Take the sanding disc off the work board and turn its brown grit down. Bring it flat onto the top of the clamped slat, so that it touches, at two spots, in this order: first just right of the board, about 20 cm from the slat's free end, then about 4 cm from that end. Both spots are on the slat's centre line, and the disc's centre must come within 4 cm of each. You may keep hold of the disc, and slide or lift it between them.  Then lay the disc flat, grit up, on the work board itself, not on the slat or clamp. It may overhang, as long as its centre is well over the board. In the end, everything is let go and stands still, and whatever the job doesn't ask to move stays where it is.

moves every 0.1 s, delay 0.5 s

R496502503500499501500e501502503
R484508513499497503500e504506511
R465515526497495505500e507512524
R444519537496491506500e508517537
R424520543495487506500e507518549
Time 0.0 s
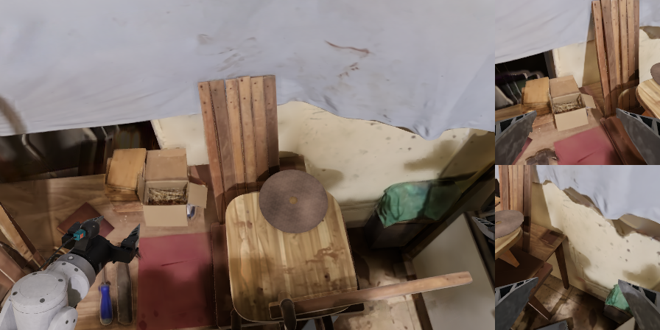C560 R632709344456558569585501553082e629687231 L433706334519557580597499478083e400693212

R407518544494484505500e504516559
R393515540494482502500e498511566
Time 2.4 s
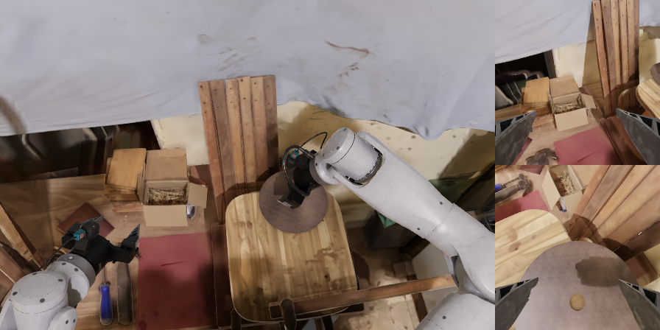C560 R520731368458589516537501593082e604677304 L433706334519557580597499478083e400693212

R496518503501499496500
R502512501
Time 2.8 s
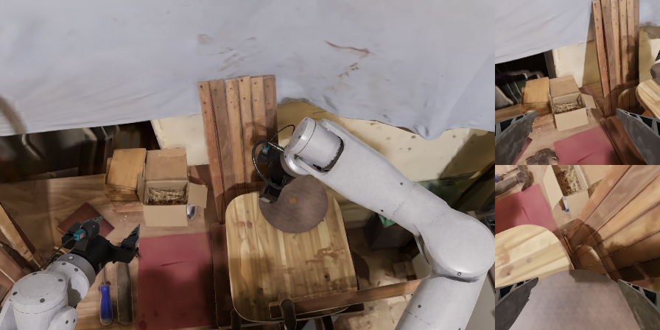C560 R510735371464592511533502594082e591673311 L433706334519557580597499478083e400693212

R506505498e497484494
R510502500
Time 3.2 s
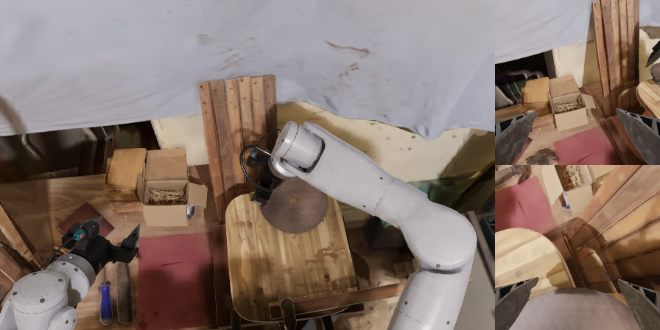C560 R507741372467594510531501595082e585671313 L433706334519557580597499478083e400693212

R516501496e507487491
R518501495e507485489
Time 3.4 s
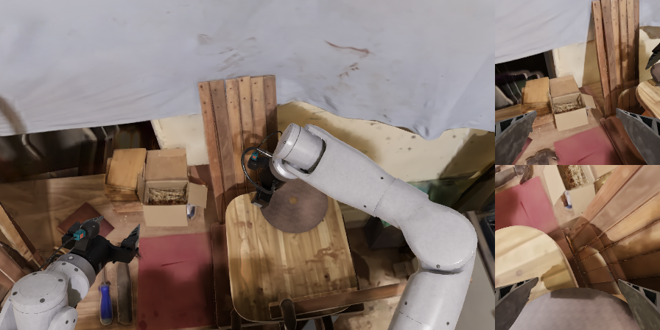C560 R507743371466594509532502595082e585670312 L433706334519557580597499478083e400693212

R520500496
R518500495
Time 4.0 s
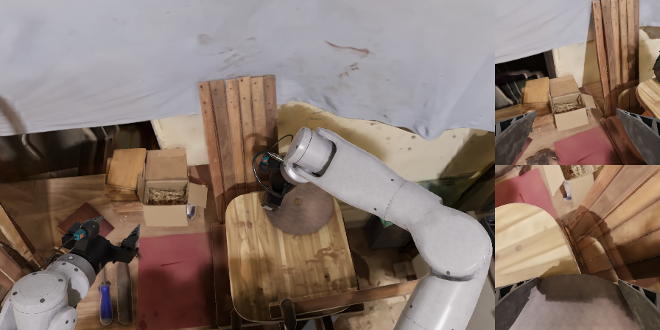C560 R515743369467594510531501595082e589664308 L433706334519557580597499478083e400693212

R519501494
R518501494
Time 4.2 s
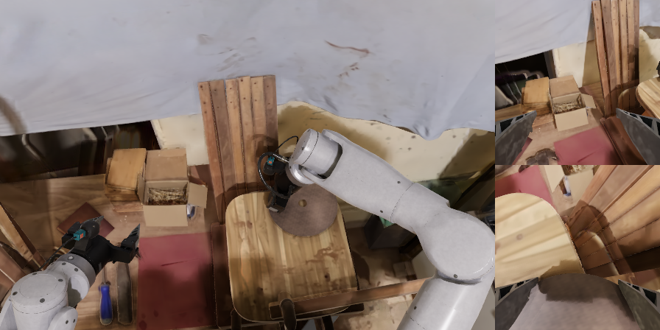C560 R518743368467594510531501595082e592663306 L433706334519557580597499478083e400693212

R519502494
R511489497502494500500
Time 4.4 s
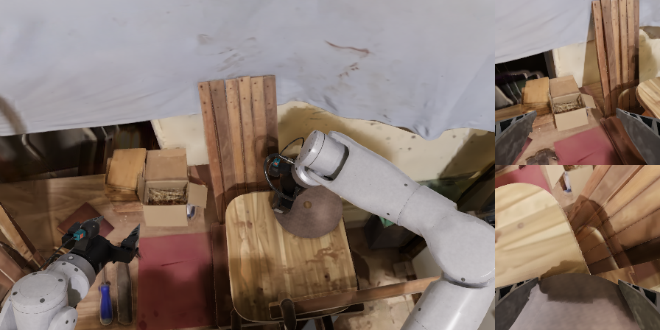C560 R520742367466594510531501595082e593663305 L433706334519557580597499478083e400693212

R503476499505488500500
R507474501509486504500
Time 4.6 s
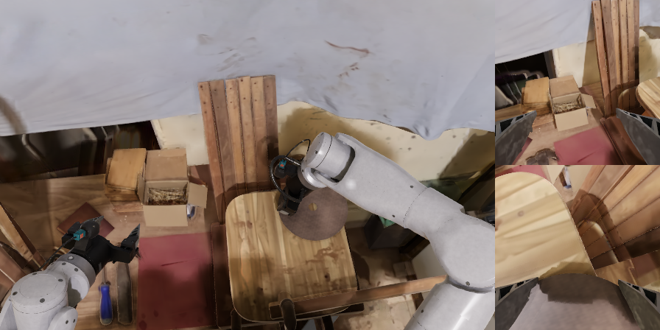C560 R524743366467594510531501595082e594661303 L433706334519557580597499478083e400693212

R516482500511485507500
R525491497511487508500
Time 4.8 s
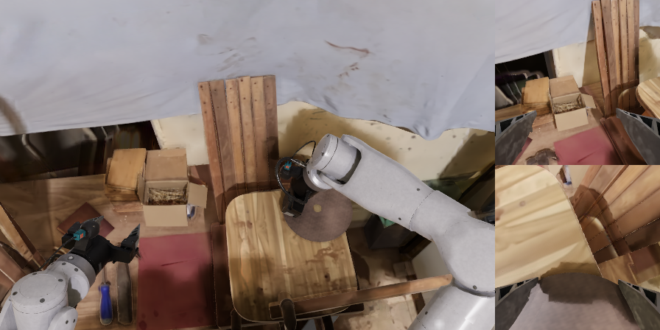C560 R528742365467594511531500595082e597660301 L433706334519557580597499478083e400693212

R526493496511488508500
R526494495512488509500
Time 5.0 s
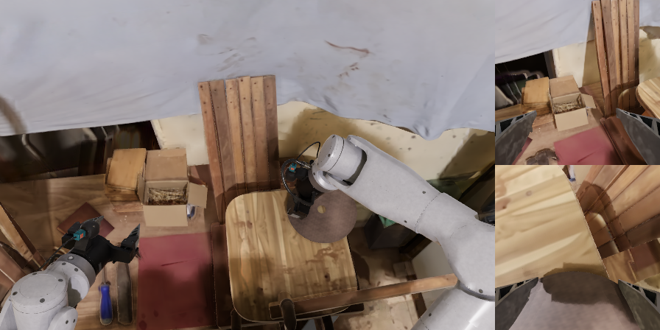C560 R529740364466594510525499597082e598660299 L433706334519557580597499478083e400693212

R526495496513488509500
R526495496514489508500
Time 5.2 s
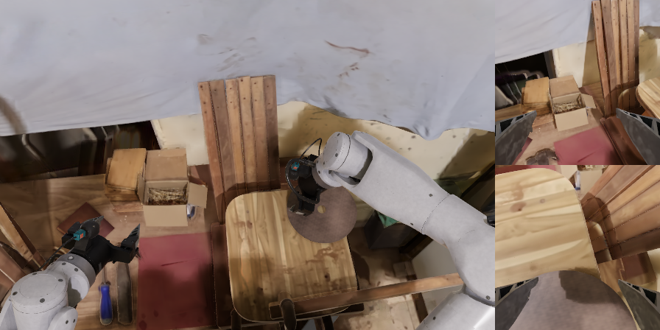C560 R530735364462592513514492599082e601659296 L433706334519557580597499478083e400693212

R526495496515490507500
R526494495515491507500
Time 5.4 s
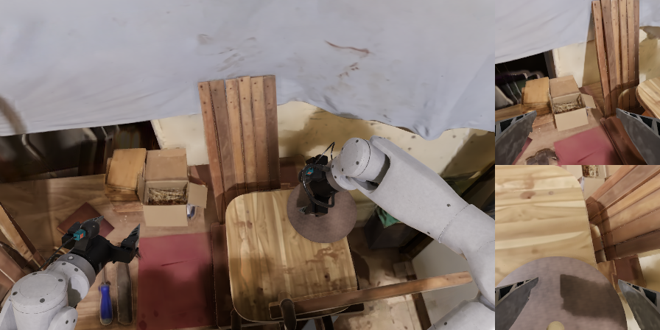C560 R536733364454587517503483598082e609662290 L433706334519557580597499478083e400693212

R526494496516491507500
R525494496517491507500
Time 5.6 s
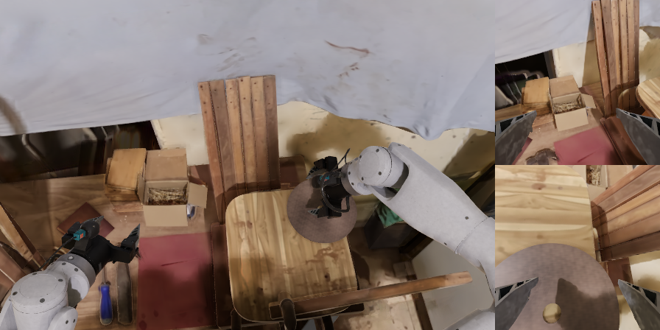C560 R539733363449584520496475597082e613664287 L433706334519557580597499478083e400693212

R525495496517492506500
R524494497517493506500
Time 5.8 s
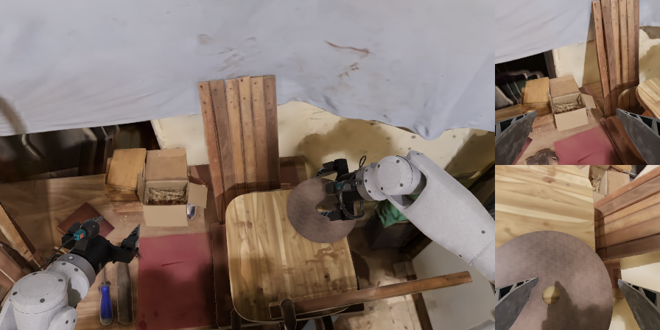C560 R546732362442578525488462592082e620670280 L433706334519557580597499478083e400693212

R524494497517493506500
R524495497518494505500
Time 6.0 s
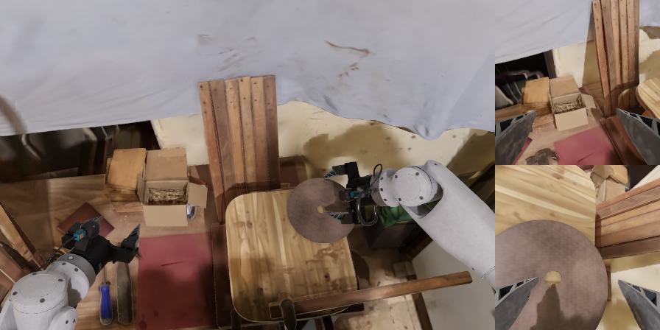C560 R551731361437572529483451585082e625676274 L433706334519557580597499478083e400693212

R525495498519495504500
R523496498519495504500
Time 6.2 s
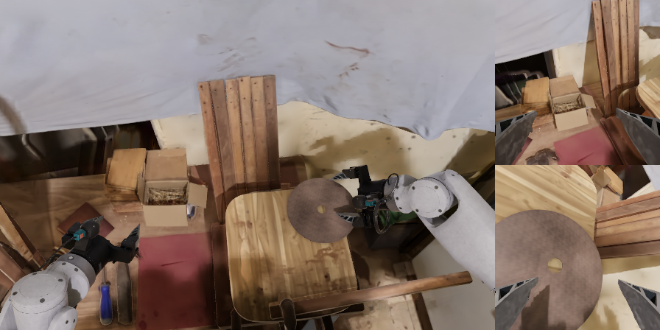C560 R556730360433567533479440577082e629683268 L433706334519557580597499478083e400693212

R521498498519496503500
R517507498519496502500
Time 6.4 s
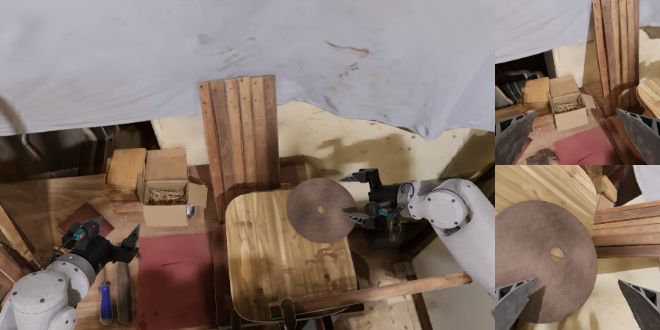C560 R560729360429560536476430568082e631691263 L433706334519557580597499478083e400693212

R512513499519495501500
R504521499516495501500
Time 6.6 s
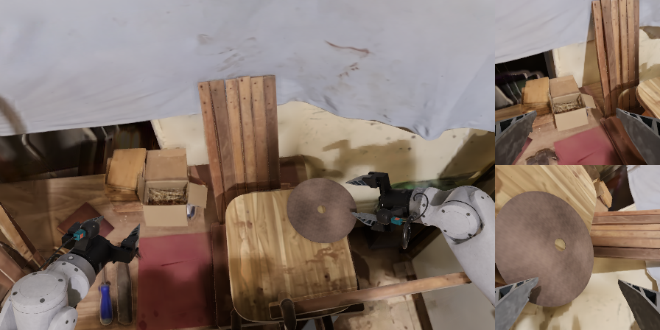C560 R564728359427555540475424560082e632696259 L433706334519557580597499478083e400693212

R497522499513495500500
R496514498507497500500
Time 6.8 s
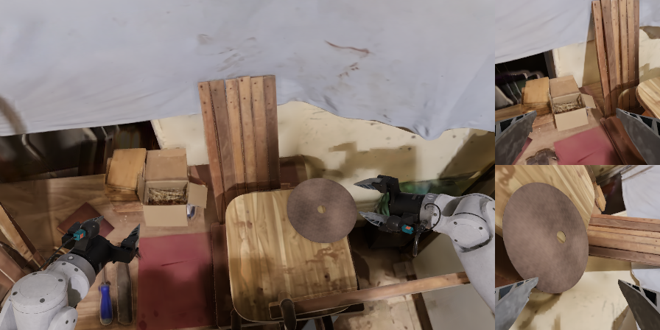C560 R569728358424547545473414544082e631705254 L433706334519557580597499478083e400693212

R491504499
R486501499
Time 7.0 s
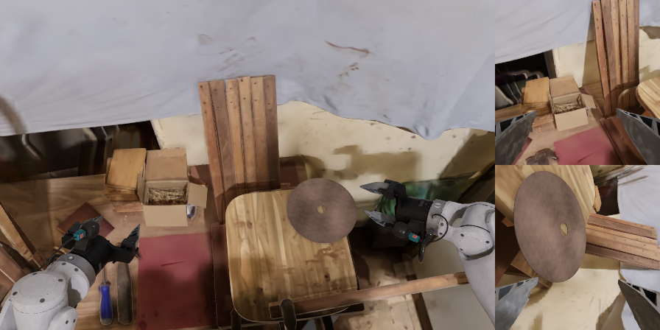C560 R572730358422540548471409530082e631711251 L433706334519557580597499478083e400693212

R484501498
R490501498
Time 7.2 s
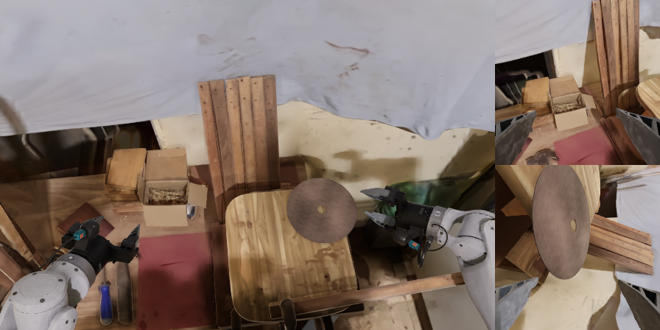C560 R572734358421537549470407522082e630714250 L433706334519557580597499478083e400693212

R492501498
R492501499e502493500
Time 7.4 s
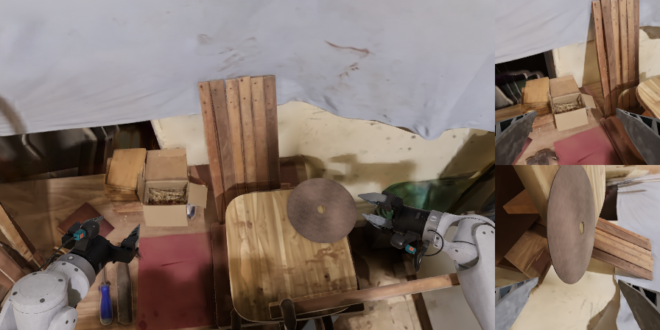C560 R571736358420535549470406518082e629717249 L433706334519557580597499478083e400693212

R492501499e502492501
R493503498
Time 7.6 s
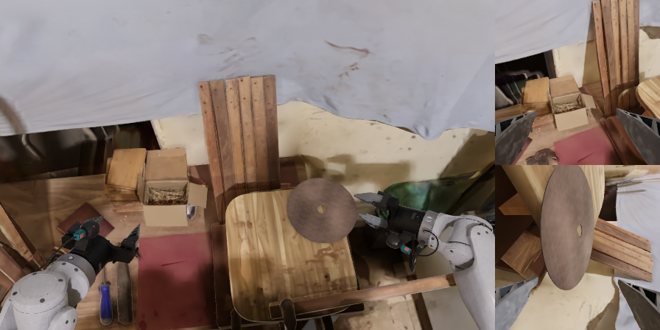C560 R567736358420534549471406518082e629717249 L433706334519557580597499478083e400693212

R494501498
R494501498
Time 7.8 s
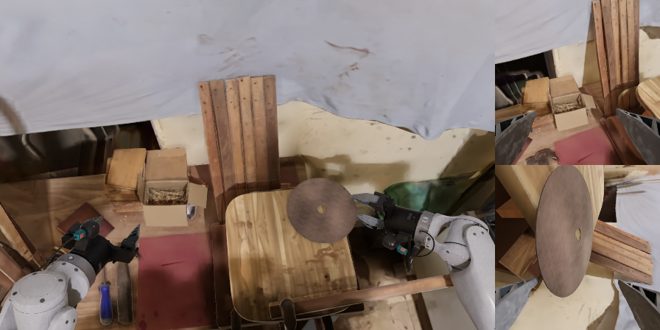C560 R566736358420534549470406518082e629717250 L433706334519557580597499478083e400693212

R494502499
R495502499
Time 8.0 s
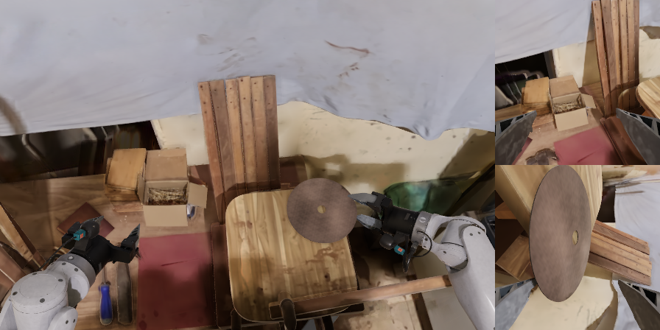C560 R564736358420534549471406517082e629716250 L433706334519557580597499478083e400693212

R498501499
hold
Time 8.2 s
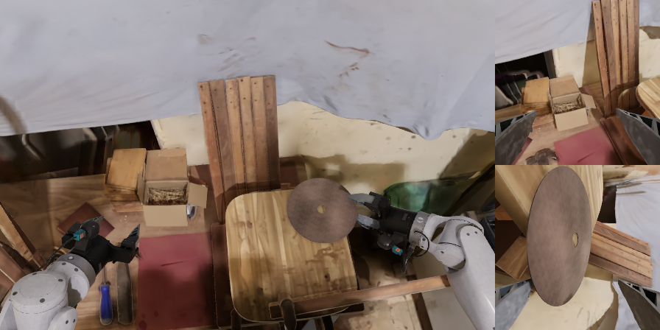C560 R563736357420534549471406517082e630715250 L433706334519557580597499478083e400693212

hold
hold
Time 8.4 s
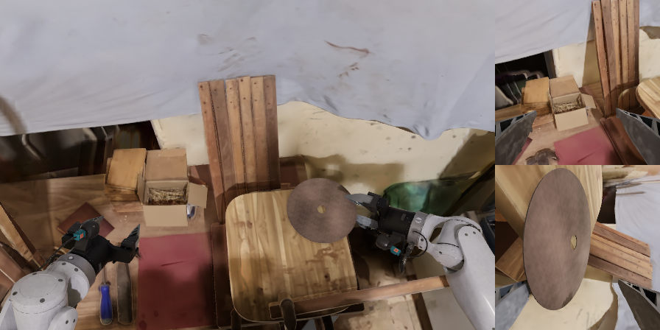C560 R562736357420534549471406518082e630715250 L433706334519557580597499478083e400693212

R500496500500500500460
R500492500500500500460
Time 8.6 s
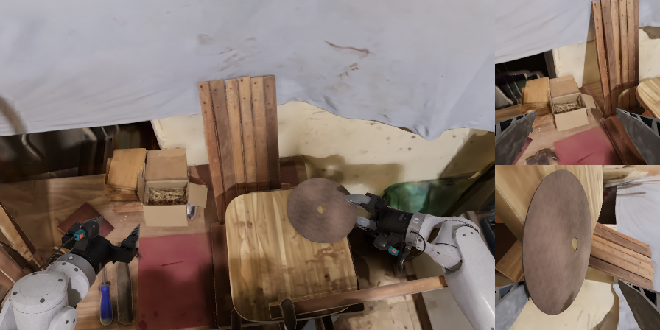C560 R561736357420534549471406518082e630715250 L433706334519557580597499478083e400693212

R499489500500500500460
R499489500500500500460
R500490500500500500462
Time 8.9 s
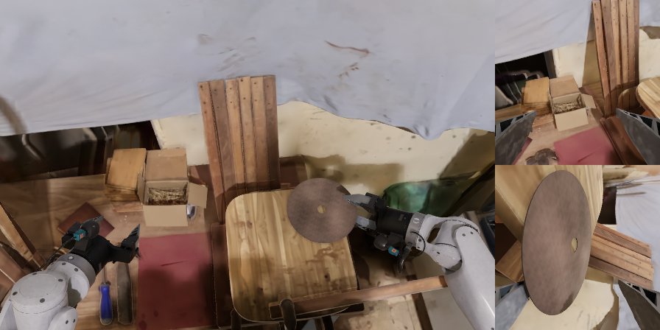C560 R561737357420534549471406518082e630715250 L433706334519557580597499478083e400693212

R500491500500500500478
R500493500
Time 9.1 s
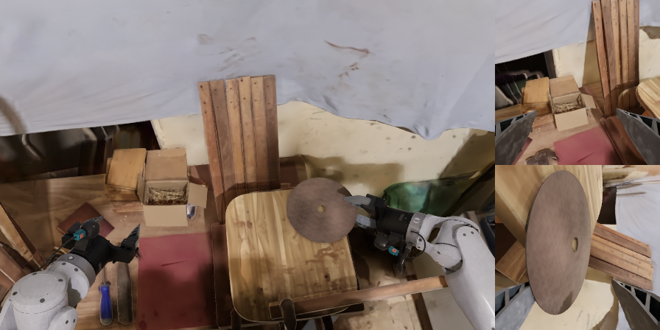C560 R561735357420534549471406518049e630715250 L433706334519557580597499478083e400693212

R500495500
R500494500
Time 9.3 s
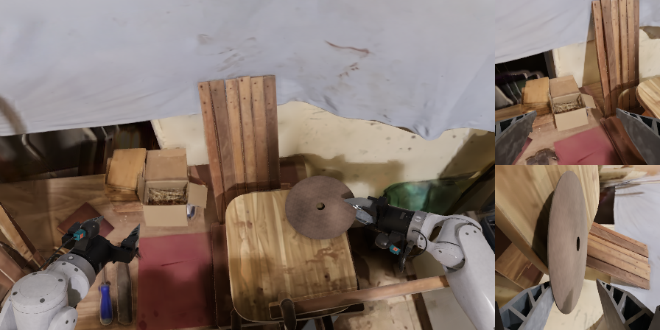C560 R561733357420534549471406518022e630714250 L433706334519557580597499478083e400693212

R500494500
R501491499497502503498
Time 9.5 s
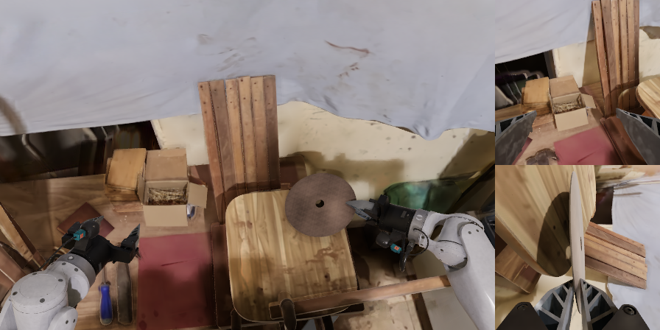C560 R561731357420534549471406517002e630714250 L433706334519557580597499478083e400693212

R501488499495504507498
R502485499493506510498
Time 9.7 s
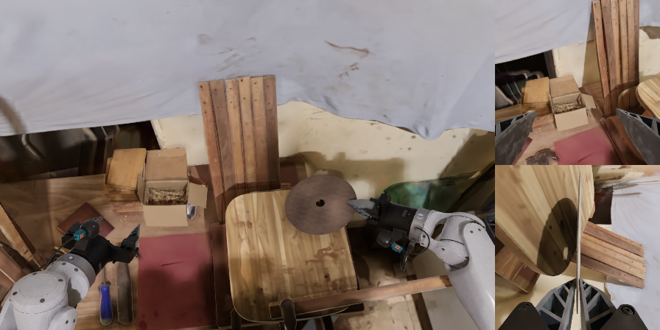C560 R561730357420534549471406518002e630714250 L433706334519557580597499478083e400693212

R502483499491506511498
R503482498491506511498e500500494
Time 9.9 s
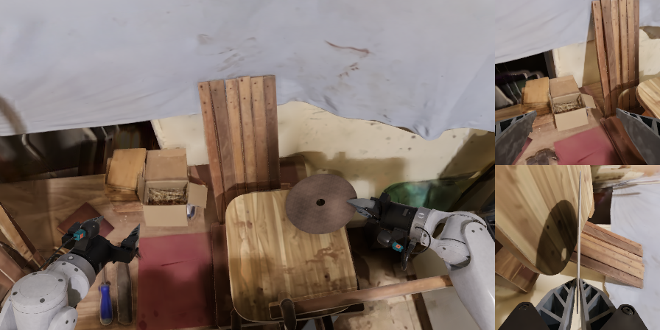C560 R561729357420534549471406518002e630713250 L433706334519557580597499478083e400693212

R503482498492506511498
R502486498493505510498
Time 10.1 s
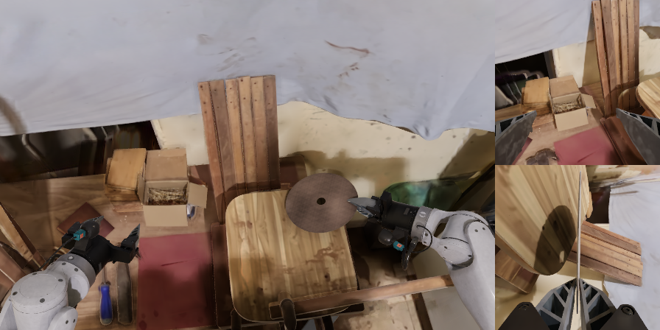C560 R561727357420533550474406521002e630713250 L433706334519557580597499478083e400693212

R502488499494504508498
R501493499496502504498
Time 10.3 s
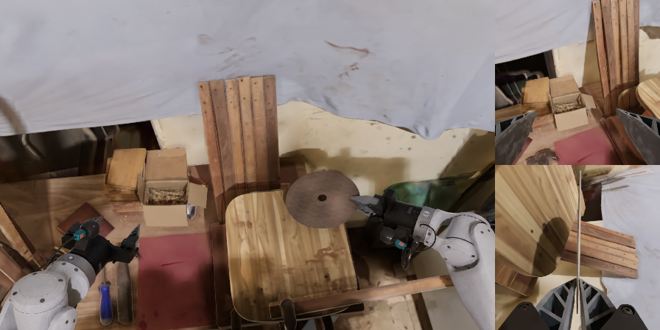C560 R562723357420530551482405527002e630714249 L433706334519557580597499478083e400693212

R500497499
R500500500
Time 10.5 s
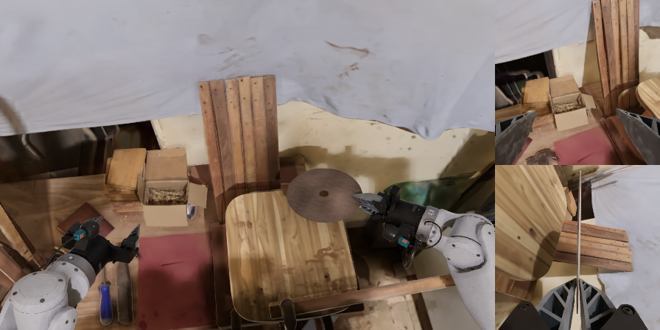C560 R562719357419526553492406534002e630714248 L433706334519557580597499478083e400693212

hold
R500500500482507513498
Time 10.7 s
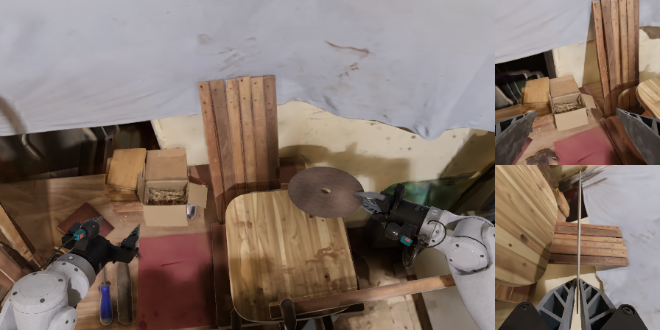C560 R563717356420524555499408538002e630715247 L433706334519557580597499478083e400693212

R500500500464514526498
R500502499458516530498
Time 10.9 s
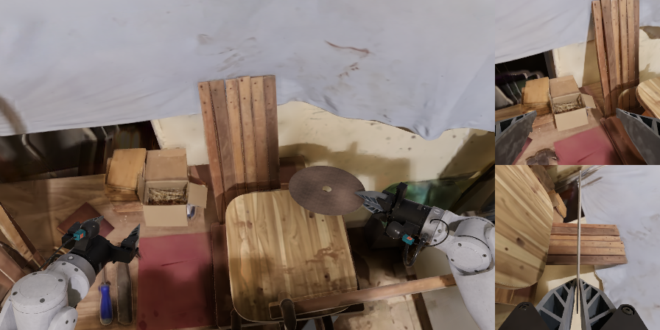C560 R563715356420523555501408540002e630715246 L433706334519557580597499478083e400693212

R500502499458516531498
R500501499458516532498
R500500499459517533498
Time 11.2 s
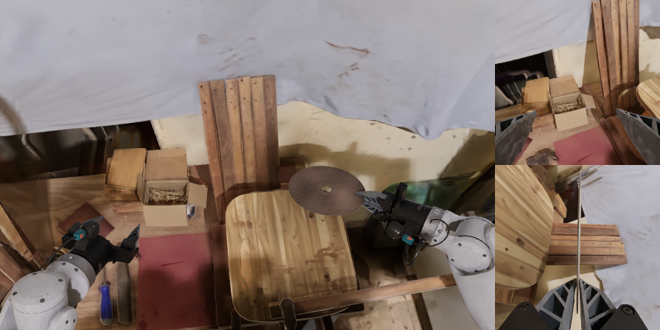C560 R563715357420522556511414549002e629715246 L433706334519557580597499478083e400693212

R500500499461517533498
R500499499462516534498e495512493
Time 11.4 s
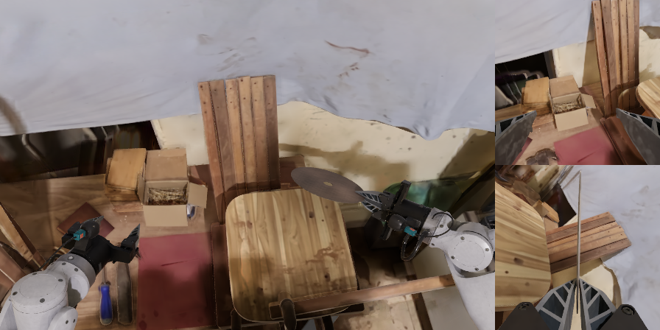C560 R563715357422522559535438570002e629716245 L433706334519557580597499478083e400693212

R503500489475511523498e492515485
R506502479488506512498
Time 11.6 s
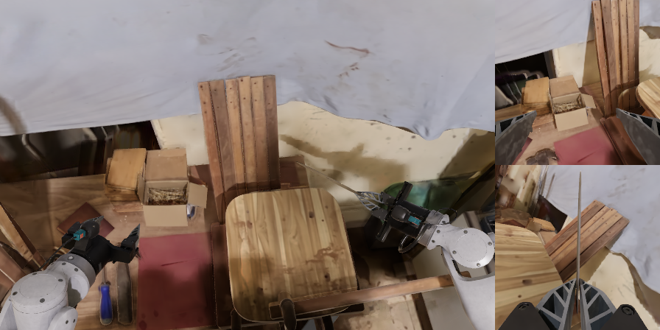C560 R563715357424522561551464578002e629717244 L433706334519557580597499478083e400693212

R509500475493506511498
R511501474493506511498
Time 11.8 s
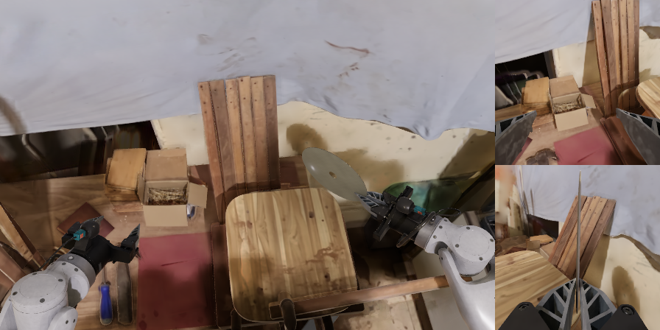C560 R563715357426523564566502575002e628719242 L433706334519557580597499478083e400693212

R511501474492506511498e485504464
R511501474492506511498e487496462
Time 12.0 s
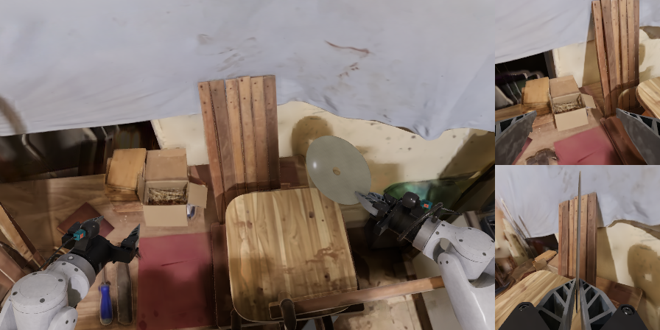C560 R563715355428523566569539562002e626723239 L433706334519557580597499478083e400693212

R511505473492505510498
R511505473492505511498
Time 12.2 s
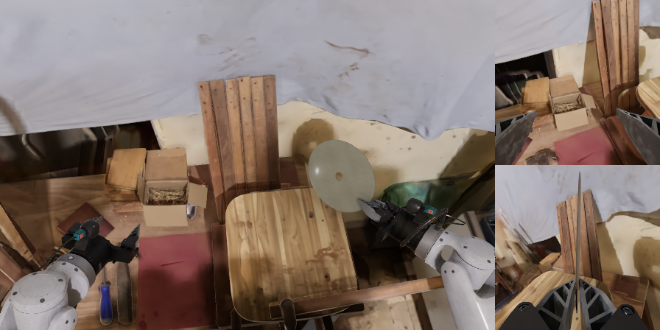C560 R564715351429521567568545558002e624726235 L433706334519557580597499478083e400693212

R511502474492506511498e482488461
R511502474492506511498e484478460
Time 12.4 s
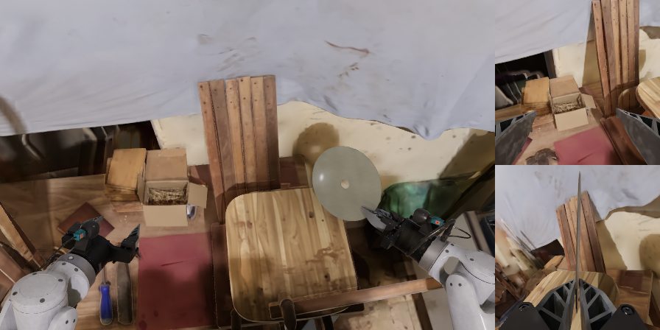C560 R567715345430518569565555552002e620729227 L433706334519557580597499478083e400693212

R511505472491505510498
R512504472492505511498
